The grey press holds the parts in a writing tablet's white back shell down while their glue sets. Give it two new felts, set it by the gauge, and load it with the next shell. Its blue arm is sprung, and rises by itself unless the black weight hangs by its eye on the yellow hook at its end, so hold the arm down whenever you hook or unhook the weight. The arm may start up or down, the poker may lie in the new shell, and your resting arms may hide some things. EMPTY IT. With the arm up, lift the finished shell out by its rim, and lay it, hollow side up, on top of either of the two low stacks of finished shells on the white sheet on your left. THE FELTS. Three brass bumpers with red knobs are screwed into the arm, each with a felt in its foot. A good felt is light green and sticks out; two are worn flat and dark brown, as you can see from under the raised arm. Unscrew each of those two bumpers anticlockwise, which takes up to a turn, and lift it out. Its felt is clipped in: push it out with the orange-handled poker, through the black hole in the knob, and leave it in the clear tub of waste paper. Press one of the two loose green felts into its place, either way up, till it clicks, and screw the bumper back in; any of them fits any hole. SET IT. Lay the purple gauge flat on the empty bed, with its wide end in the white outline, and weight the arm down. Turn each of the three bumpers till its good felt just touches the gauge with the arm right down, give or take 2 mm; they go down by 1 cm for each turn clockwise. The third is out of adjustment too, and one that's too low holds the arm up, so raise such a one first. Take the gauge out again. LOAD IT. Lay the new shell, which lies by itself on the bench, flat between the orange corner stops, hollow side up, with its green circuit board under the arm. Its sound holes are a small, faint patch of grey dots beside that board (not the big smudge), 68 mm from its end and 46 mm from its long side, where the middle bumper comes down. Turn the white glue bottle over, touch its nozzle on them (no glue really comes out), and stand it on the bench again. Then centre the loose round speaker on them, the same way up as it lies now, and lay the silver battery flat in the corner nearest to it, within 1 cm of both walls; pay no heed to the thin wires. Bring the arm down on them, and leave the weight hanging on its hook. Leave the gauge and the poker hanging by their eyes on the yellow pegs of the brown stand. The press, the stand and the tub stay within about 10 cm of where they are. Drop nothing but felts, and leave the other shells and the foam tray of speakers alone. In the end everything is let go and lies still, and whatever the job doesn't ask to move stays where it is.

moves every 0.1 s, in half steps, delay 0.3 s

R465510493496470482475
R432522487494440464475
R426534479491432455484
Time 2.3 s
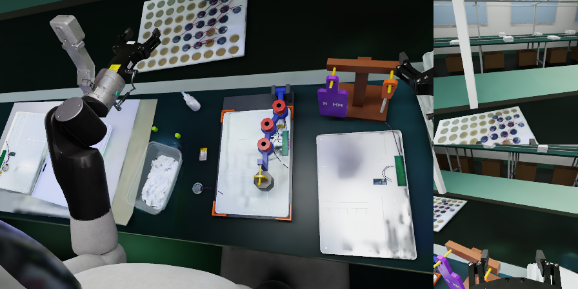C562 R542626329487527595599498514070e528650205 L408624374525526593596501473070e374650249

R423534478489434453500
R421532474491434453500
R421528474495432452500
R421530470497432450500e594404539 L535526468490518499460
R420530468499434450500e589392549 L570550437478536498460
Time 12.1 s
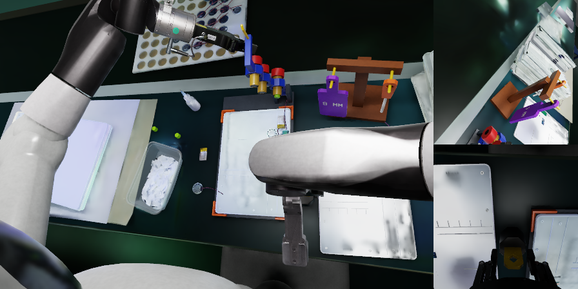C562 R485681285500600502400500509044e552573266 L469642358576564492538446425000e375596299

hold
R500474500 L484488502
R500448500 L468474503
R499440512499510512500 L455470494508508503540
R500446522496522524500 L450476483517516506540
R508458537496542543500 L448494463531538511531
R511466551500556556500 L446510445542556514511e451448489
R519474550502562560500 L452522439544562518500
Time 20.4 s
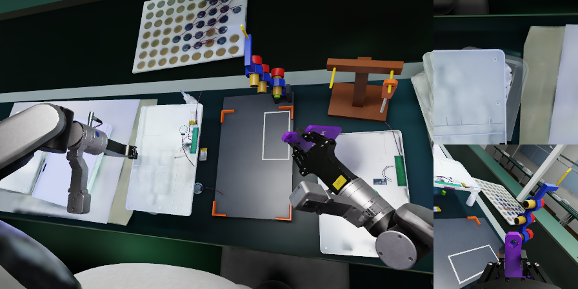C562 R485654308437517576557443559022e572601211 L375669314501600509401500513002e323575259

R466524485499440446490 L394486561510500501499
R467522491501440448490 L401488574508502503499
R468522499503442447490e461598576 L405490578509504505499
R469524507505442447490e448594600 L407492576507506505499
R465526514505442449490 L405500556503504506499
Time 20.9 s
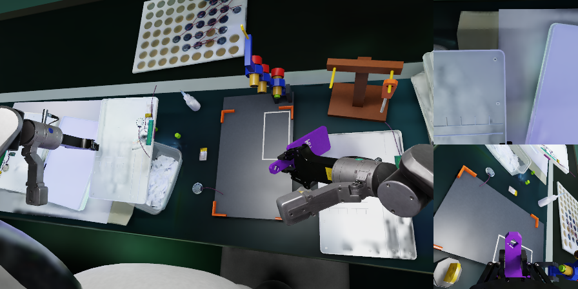C562 R477665298425559530482438576022e570603218 L345666325501599516401499514002e318580245

R470530517505440447490 L403504538499504506499
R472534525509440445490 L399512510492504505499
R475538533511440445490e435434657 L397514492490502505499
R484544546514440442490 L391520473488502505499e505504514
R498544564520440438490 L392520465486502505499
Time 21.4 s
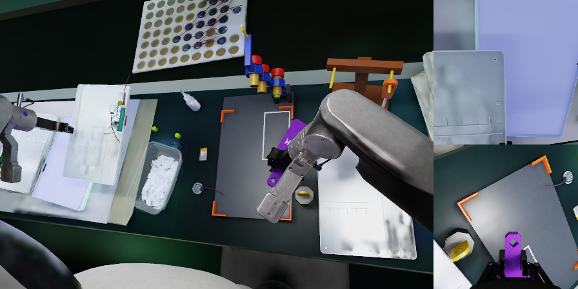C562 R472677297458591497420465549022e556620244 L320666339497598518402494520002e320577253

R496522543512464463490e428424588 L393524458484502506499
R498496522507488489490 L391524459485504508499
R507492513 L425536469488502505499
R505496506e497466512 L458546482492500505499
R503496506e495456515 L487542493e508532515
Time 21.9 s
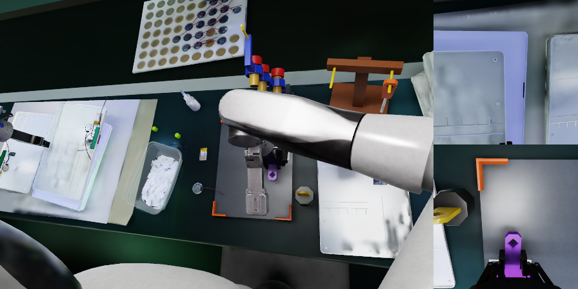C562 R468688305499600495400499509022e538604274 L293671331494600507403492524002e322578258

R505492510 L496532496e503528506
L504518498500498498514
Re491460513 L500502500500500500513
Re491460513 L500496504502500500510
R505496506 L500496504
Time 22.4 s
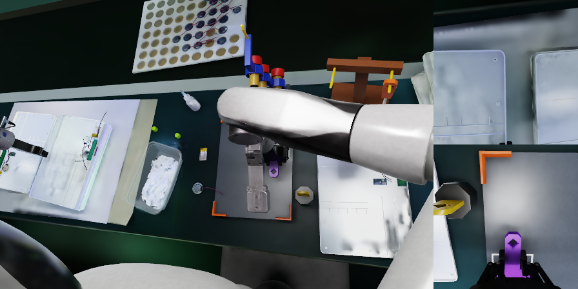C562 R469687306500600497400500509022e538599276 L285680328491600502404491525003e325582264

hold
hold
hold
hold
hold
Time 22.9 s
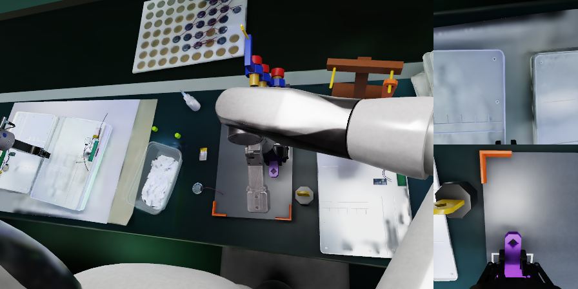C562 R469687306500600497400500508022e537595277 L284680328491600503404491525014e325583264

hold
hold
hold
R498510500 L500480500
R498520500 L500458500
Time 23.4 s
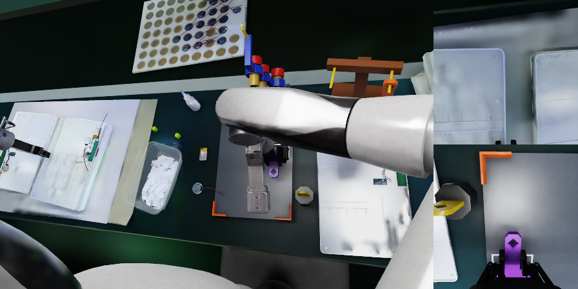C562 R469687306500600497400500509022e537594278 L285680328491600503404491525014e325582263

R502522500e487484509 L529460511505492491486
R502520500e487476511 L557472522511484487486
R505506508 L592488533518474478494
R502502504 L619500540521466472500
R502500504502502500516 L628504535515464472500
R502500504502502500516e491476507 L630502529509464473500
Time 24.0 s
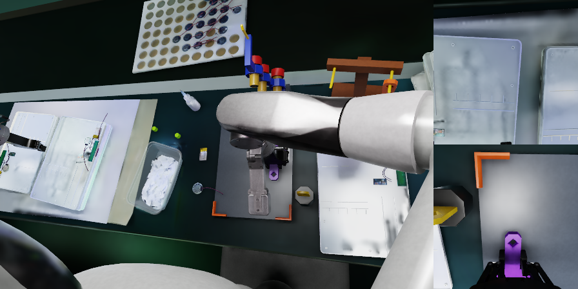C562 R468691305499600496400500508022e535592279 L296673333500599510401498512000e322580258

R502500502500500500513e489470509 L631498525501464474500
R504498504 L633494523495462474500
L639488522487458475500
L645484522481458476500
R502464500 L651480521476456476500
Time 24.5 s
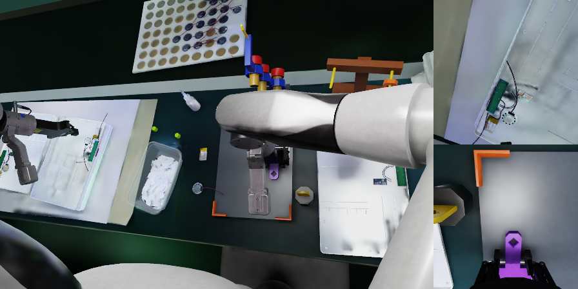C562 R468691306499600497400500509036e534588280 L325672341516596521404520481000e321582255

R500426502e504436498 L651478519472456477500
R519416484502498500509e525426485 L642476518472458481500
R543426466504498498509 L634476517472460483500e534506555
R557438444502500498506 L632474515470460483500e538508557
R558444436 L634474515468458481500
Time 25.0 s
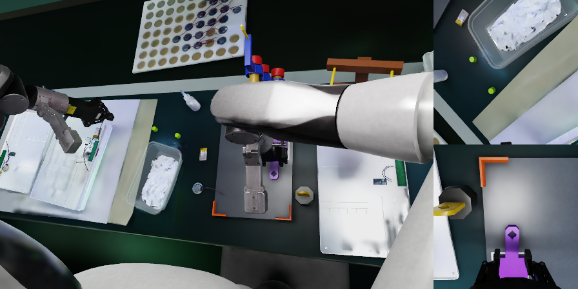C562 R469682305499600496400500509037e536583279 L360667346530595512426531440000e326581265

R557470424502502500500e560454442 L632474515468460483500
R556492416506504501500e558464438 L632474515466460483500
R535498448 L630474515466458483500
R510498481 L630472515466458483500
L632472513464458483500
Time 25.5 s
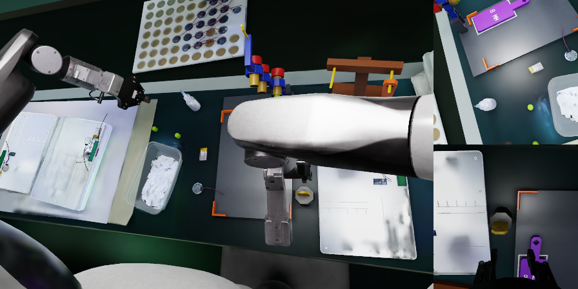C562 R484670287501600500400501509044e550571268 L398659350545589498466515407000e338582281

Re490476503 L632472515464458483500
Re488472503 L632474517464458483500
L632474515464458483500
L632474513462460484500
L632472513462460484500
